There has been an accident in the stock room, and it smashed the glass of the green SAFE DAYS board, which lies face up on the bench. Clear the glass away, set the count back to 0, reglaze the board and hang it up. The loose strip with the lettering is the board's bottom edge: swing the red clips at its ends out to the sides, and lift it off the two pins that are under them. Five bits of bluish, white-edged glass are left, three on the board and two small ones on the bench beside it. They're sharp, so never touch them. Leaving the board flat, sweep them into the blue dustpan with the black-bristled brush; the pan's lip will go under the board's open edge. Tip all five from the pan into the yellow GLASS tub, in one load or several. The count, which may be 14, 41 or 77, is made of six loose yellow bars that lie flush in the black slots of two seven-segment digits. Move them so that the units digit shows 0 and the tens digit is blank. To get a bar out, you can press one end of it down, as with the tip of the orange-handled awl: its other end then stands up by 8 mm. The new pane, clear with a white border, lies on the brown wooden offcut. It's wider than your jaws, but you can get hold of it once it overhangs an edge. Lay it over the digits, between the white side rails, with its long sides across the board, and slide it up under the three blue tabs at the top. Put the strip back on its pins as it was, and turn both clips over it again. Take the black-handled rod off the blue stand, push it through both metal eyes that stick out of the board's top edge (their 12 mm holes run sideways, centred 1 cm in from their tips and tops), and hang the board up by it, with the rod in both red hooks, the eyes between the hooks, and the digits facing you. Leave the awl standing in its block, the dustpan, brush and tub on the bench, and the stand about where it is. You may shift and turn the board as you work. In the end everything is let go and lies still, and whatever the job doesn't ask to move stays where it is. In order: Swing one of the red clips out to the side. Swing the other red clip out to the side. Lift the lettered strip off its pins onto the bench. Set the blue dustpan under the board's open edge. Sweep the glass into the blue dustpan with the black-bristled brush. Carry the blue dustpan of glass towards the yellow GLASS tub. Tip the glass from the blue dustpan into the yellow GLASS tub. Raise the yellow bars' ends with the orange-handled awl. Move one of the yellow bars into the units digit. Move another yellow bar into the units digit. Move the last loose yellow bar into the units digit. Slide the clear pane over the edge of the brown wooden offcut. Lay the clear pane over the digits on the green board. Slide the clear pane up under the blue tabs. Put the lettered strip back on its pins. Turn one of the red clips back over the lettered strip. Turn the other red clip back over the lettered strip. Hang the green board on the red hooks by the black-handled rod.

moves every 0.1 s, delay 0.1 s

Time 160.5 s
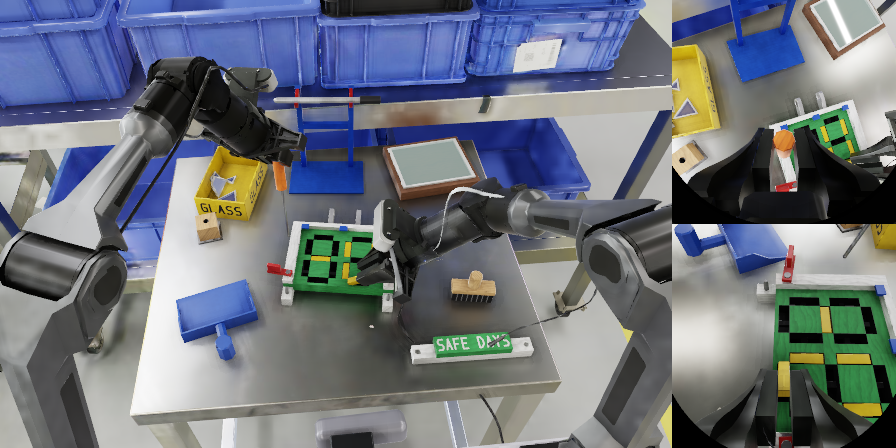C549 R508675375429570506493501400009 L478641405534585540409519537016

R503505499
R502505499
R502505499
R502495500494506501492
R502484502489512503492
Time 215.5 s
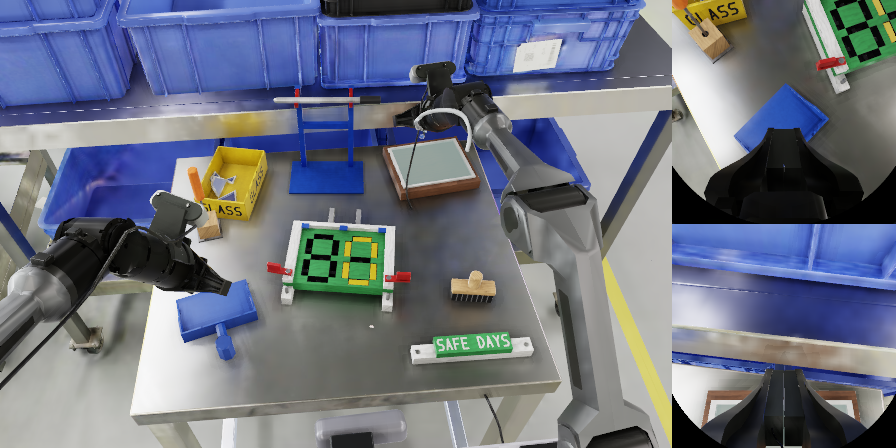C549 R541670465486569571402501480000 L452662365521586546409500542000

R496522501497500501500
R496521500
R496519500
R497517500
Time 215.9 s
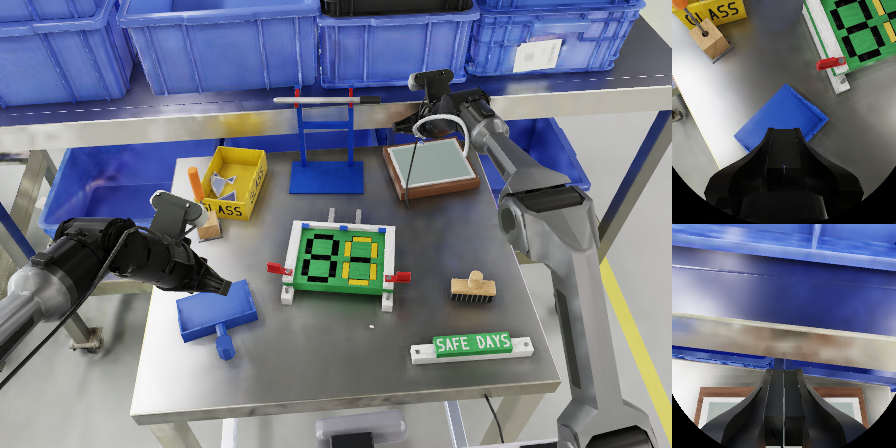C549 R541673465486570570402501480000 L452662365521586546409500542000

R497517501498500501500
R497518501
R497515500
R497510500
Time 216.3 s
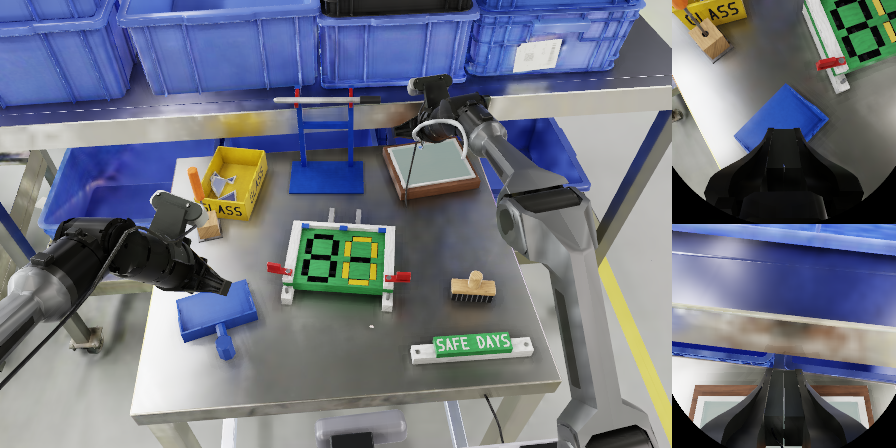C549 R541677465486571569402501480000 L452662365521586546409500542000

R497507500
R497507500
R498507500
R497507500
R498507500
R498505500
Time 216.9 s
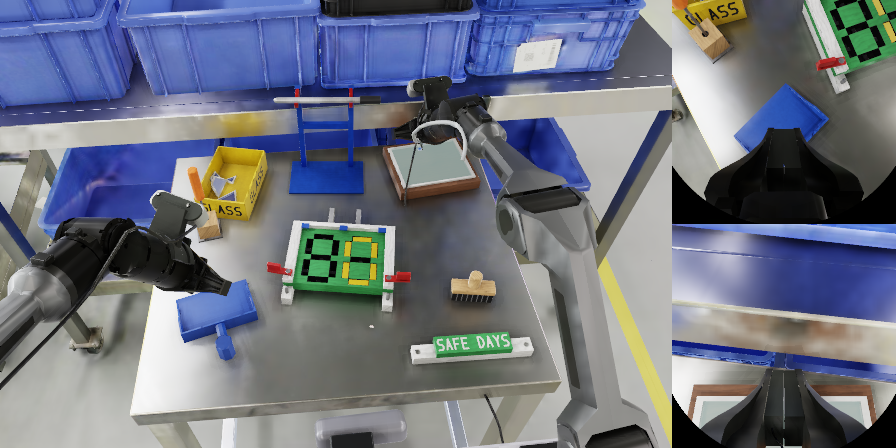C549 R541677465486571569402501480000 L452662365521586546409500542000

R498504500
R499502500
hold
hold
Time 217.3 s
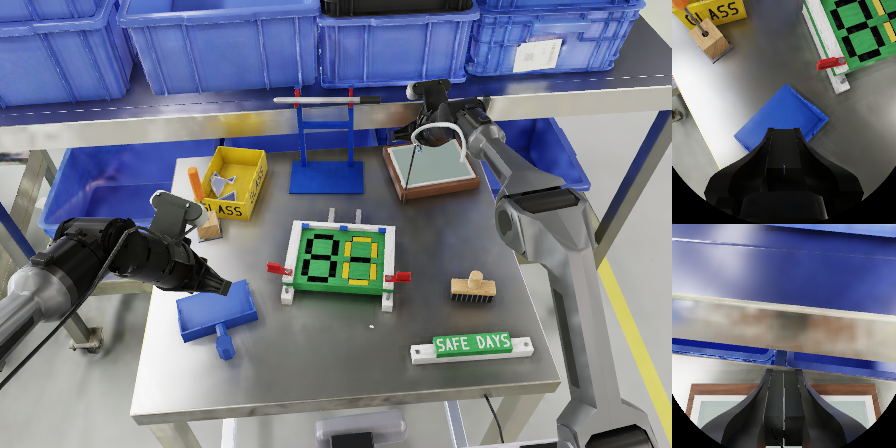C549 R541679465486571569402500480000 L452662365521586546409500542000

hold
R499505499
R499512498
R499515495
R499516493
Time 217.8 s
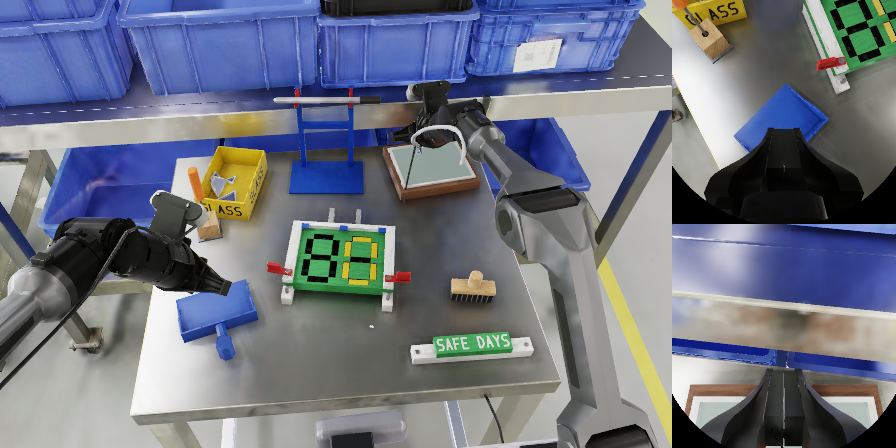C549 R541679466485570570402500480000 L452662365521586546409500542000

R501519485
R502522478496500499500
R503525473494500498500
R503528471493500498500
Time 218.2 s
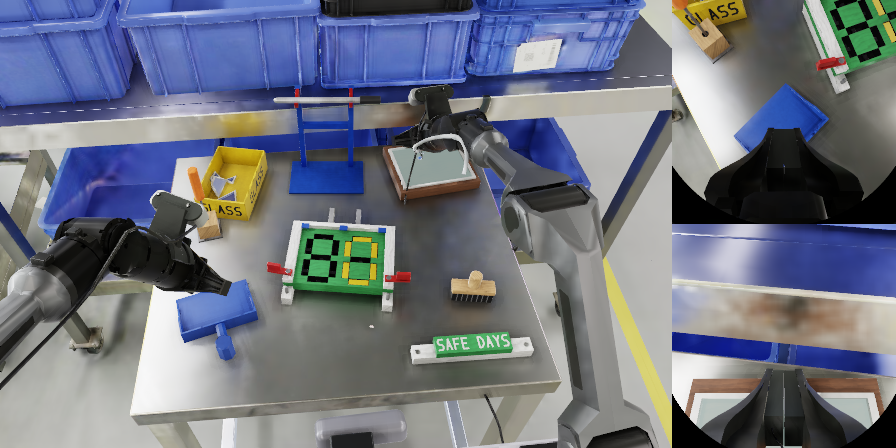C549 R541679464484566573402499480000 L452662365521586546409500542000

R504531470492500498500
R505534469491500498500
R505537467491500497500
R506540466490500497500
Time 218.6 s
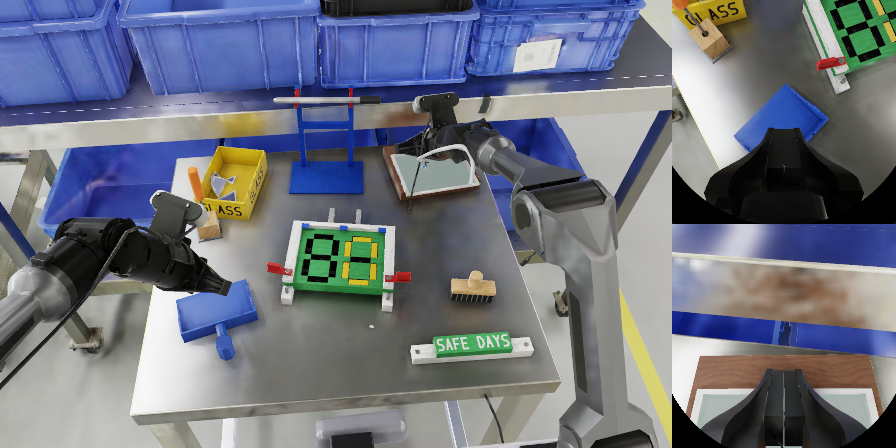C549 R542679458484565575402499480000 L452662365521586546409500542000

R504529475489501498500
R503518485488501498500
R502506492488501497500
R501494498489500498500
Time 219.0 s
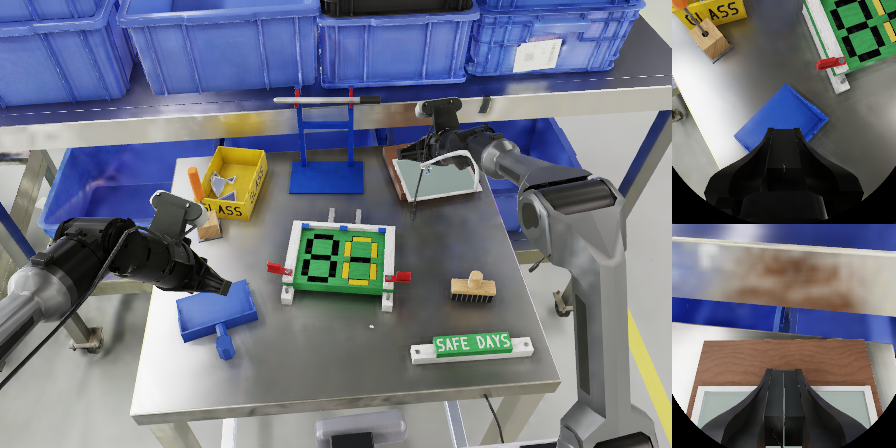C549 R543678454485566573402499480000 L452662365521586546409500542000

R500486500493500498500
R499479501498499498500
R500487500
R500494499
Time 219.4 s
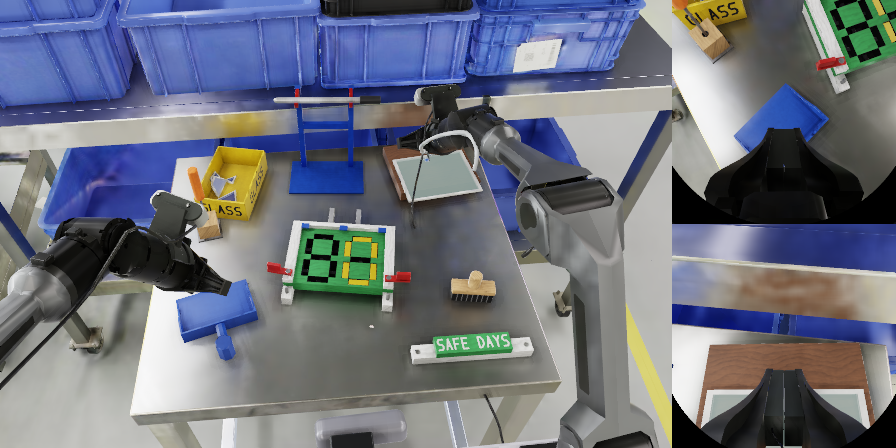C549 R543674455486571569402499481000 L452662365521586546409500542000

R500496499
R499497499
R500497499
R500497499
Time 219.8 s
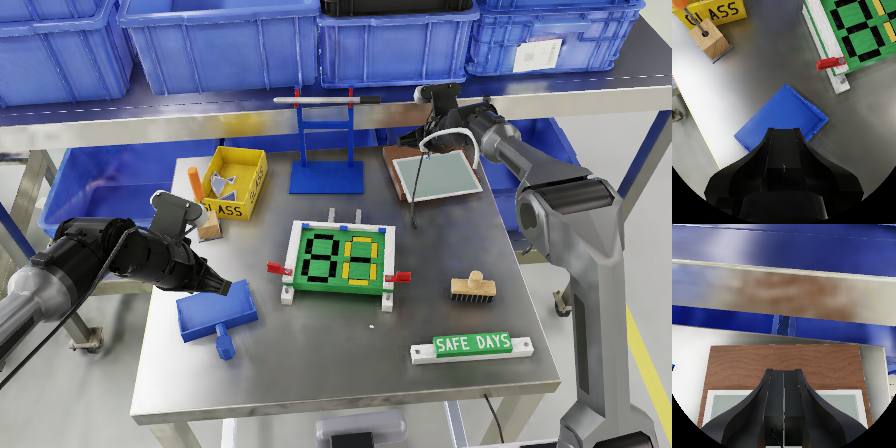C549 R543674455486571569402500481000 L452662365521586546409500542000

R500497499
R500498499
hold
hold
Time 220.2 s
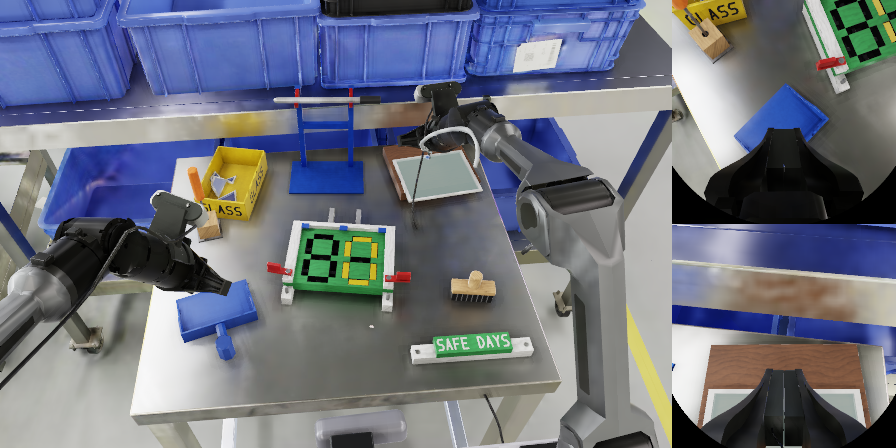C549 R543673455486572568402500480000 L452662365521586546409500542000

hold
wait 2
R513496504505498494540
R526492509510496488540
R532488511513493483540
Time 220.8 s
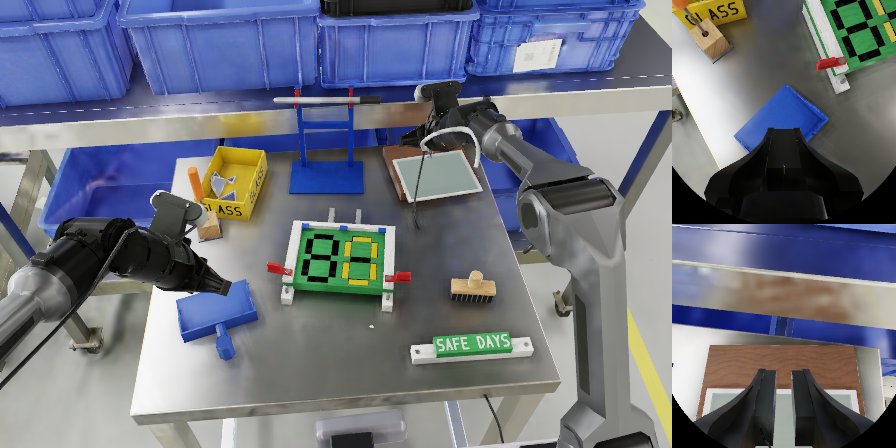C549 R544672455487570570402504479021 L452662365521586546409500542000

R535487512513493482540
R532487510513492481540
R528486508513491482524
R525486506512490482508
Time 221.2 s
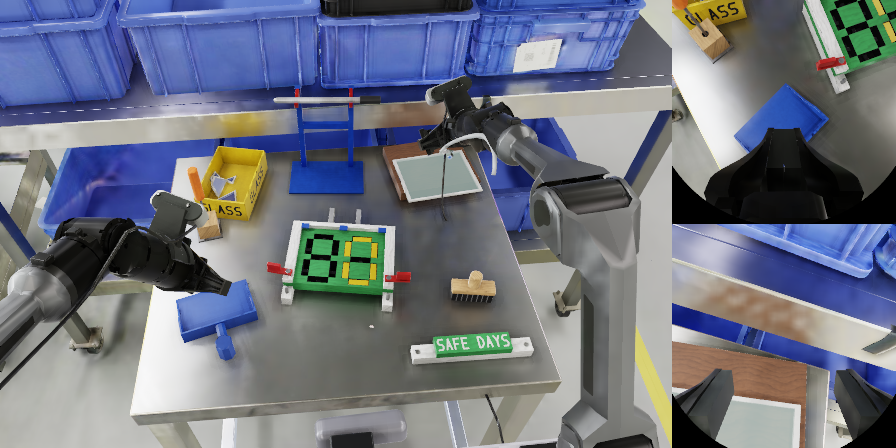C549 R554668458493562578408526471081 L452662365521586546409500542000

R523487504512490482500
R520488502511490483500
R517489501511490483500
R515490500510489483500
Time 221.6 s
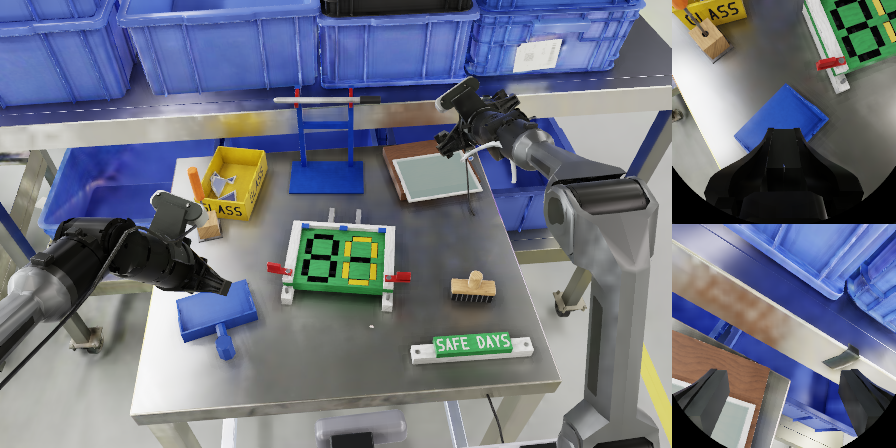C549 R561664459494553585420548464084 L452662365521586546409500542000

R513491498510489483500
R511493496509488484500
R509495494509487484500
R506497492508487485500
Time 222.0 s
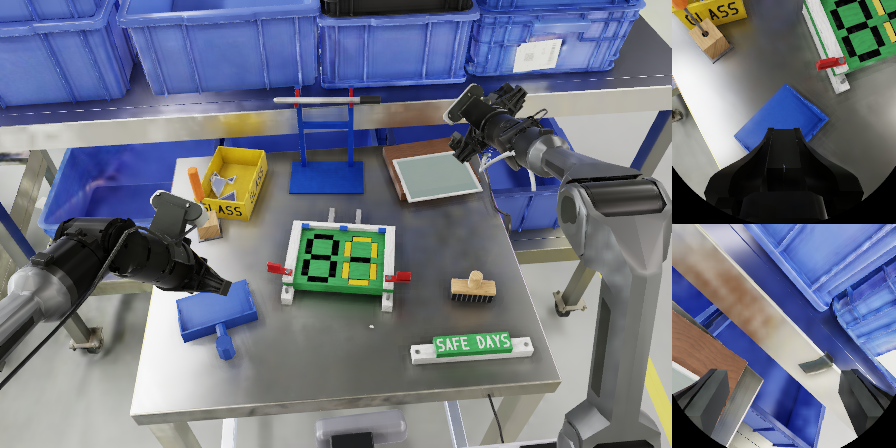C549 R565661458491545589436566460084 L452662365521586546409500542000

R504499491507487486500
R502501489507486486500
R501503487506486487500
R499505485505486487500
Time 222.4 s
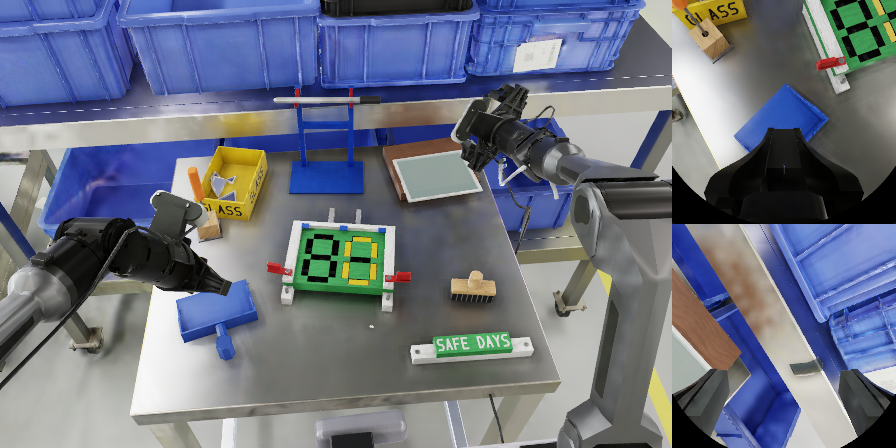C549 R566660455483540590457579457084 L452662365521586546409500542000

R498506483505486488500
R496509481505485489500
R495511479504485490500
R494513476503485491500
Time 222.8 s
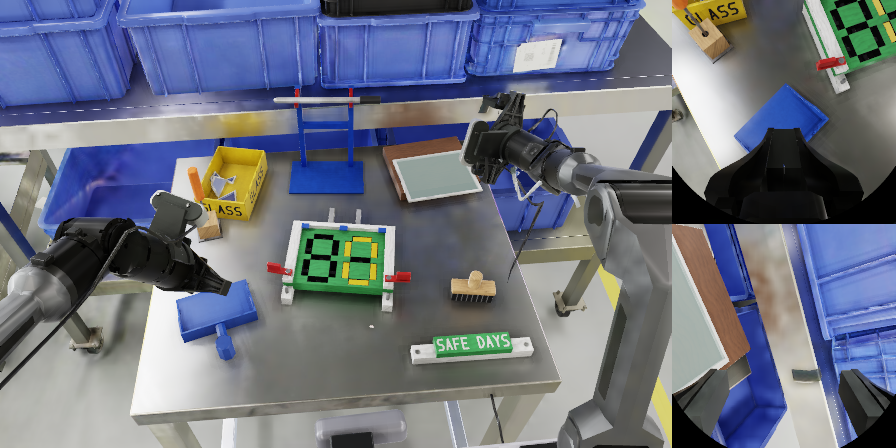C549 R564660449472537589479588457084 L452662365521586546409500542000

R493515474503484491500
R491516472502484492500
R490518470502484493500
R489519466501483494500
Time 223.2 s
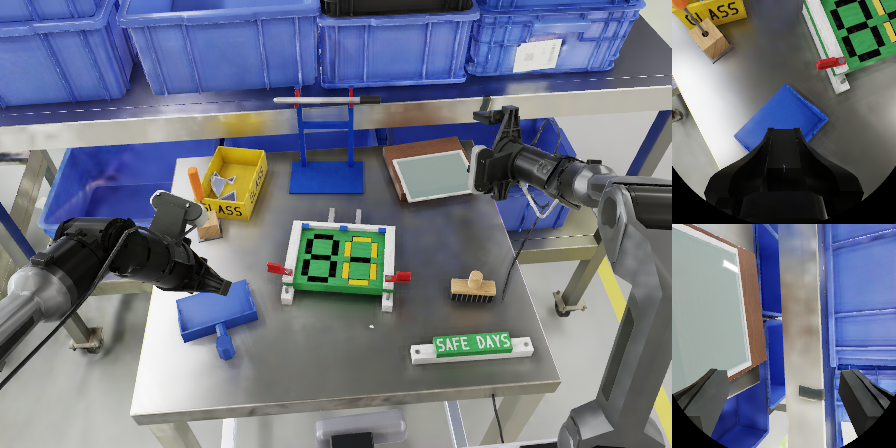C549 R561662440458537583501592460084 L452662365521586546409500542000

R488521463501483495500
R489520464500484497500
R490518469500487499500
R493515475499491501500
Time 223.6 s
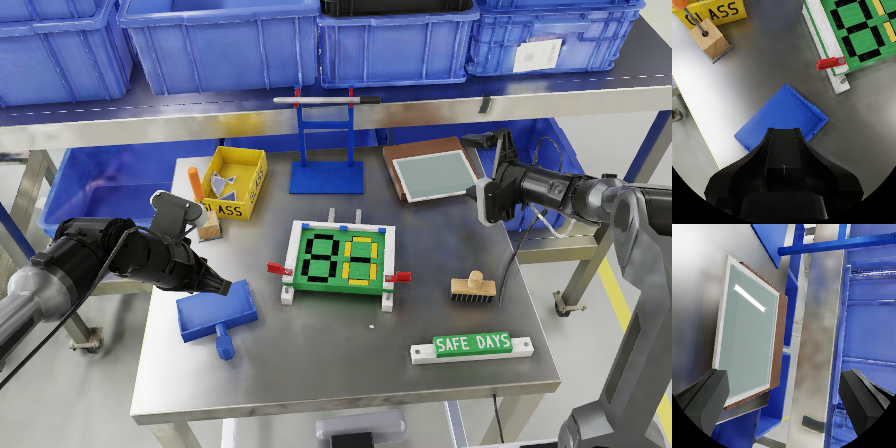C549 R556665427444538573519592466084 L452662365521586546409500542000

R496514482498494502500
R497517492498498503500
R497519499497500503500
R498520502497502504500
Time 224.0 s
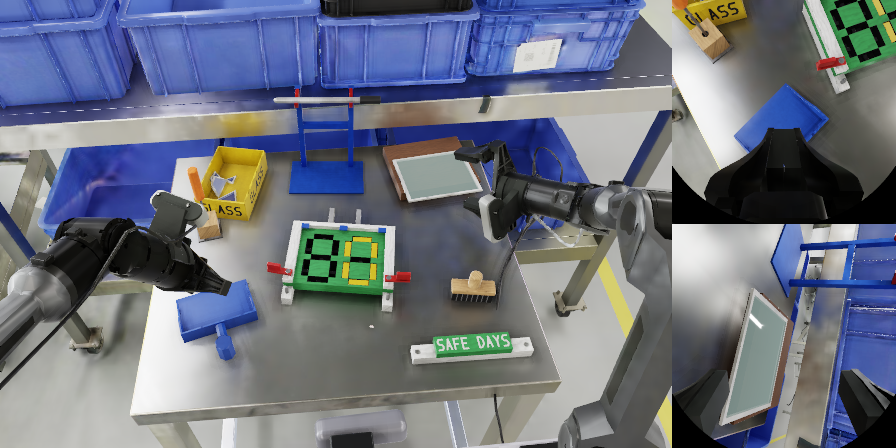C549 R553666421437539568526592472084 L452662365521586546409500542000

R498521505497503504500
R498522506497502504500
R498522506497503505500
R498521507497503505500
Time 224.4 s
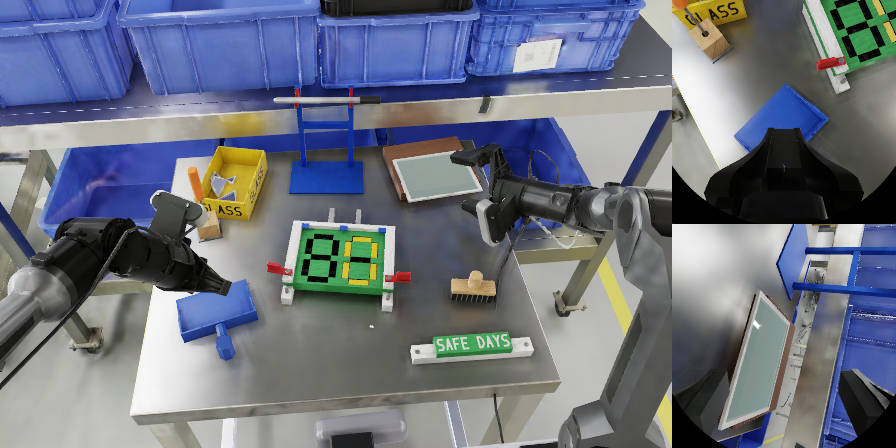C549 R551668421436539567530592475084 L452662365521586546409500542000

R499520508498503504500
R500519507497503504500
R501516507497503505500
R502513506496504506500
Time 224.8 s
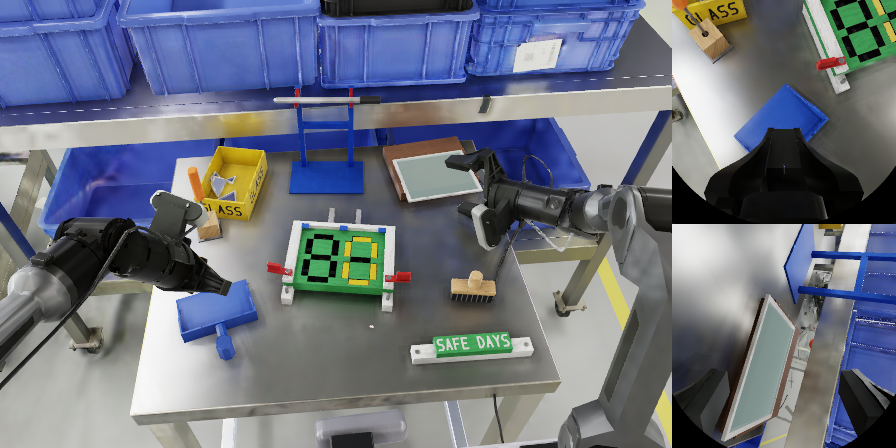C549 R550671422436539567532592477084 L452662365521586546409500542000

R502512505496504506500
R502512505496505506500
R502512505496505506500
R502510504496504505500
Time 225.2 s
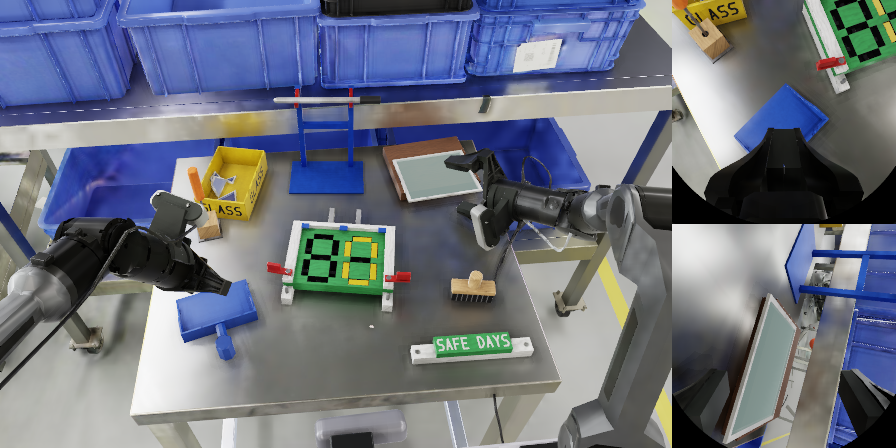C549 R551672423436538567530592476084 L452662365521586546409500542000

R501507501497502504500
R500504500
hold
hold
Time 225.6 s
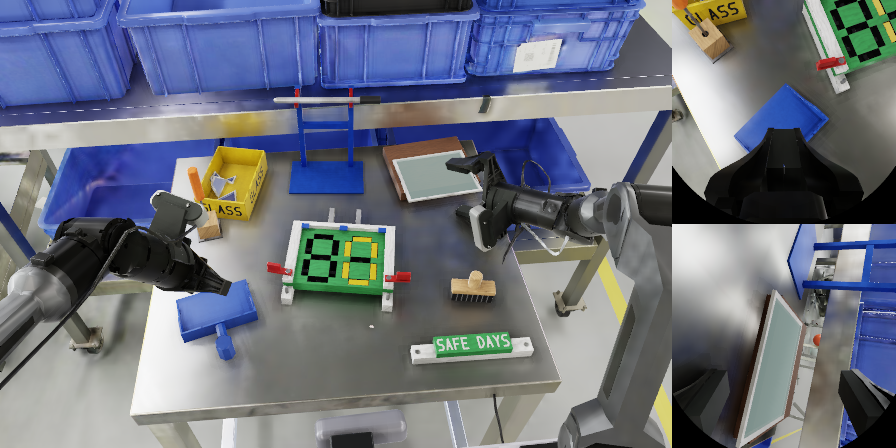C549 R551674423437538568527593473084 L452662365521586546409500542000

hold
hold
R498500504501500499500
R496499509
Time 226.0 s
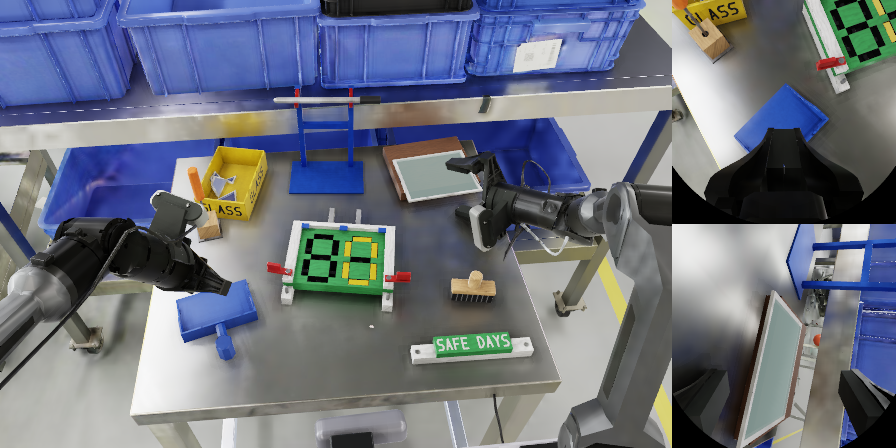C549 R551674423437538568526593472084 L452662365521586546409500542000

R496500513
R495501514501501498500
R495501513
R495500512
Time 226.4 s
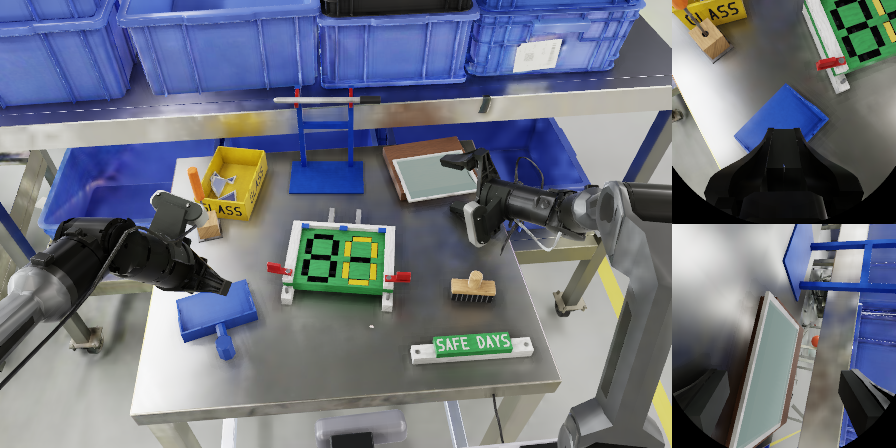C549 R548674427436537568526593473084 L452662365521586546409500542000

R495499511
R498499508
R498499507
R497500507
